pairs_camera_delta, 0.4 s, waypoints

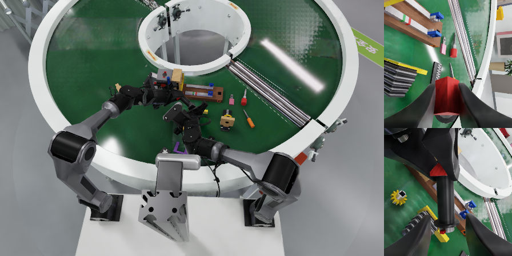R -13 -73 875, -8 -56 82, 67 -64 -37, 36. L -53 -128 912, 76 -11 64, 53 -45 -71, 24. Camera 921, 1 -47 -88

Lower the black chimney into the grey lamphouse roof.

R: position x=+141 y=+19 z=-68 rotation rx=-9.2 ry=-18.0 rz=+18.5 grip=+1 | L: position x=+0 y=-30 z=-18 rotation rx=+5.5 ry=-7.4 rz=+7.4 grip=-24
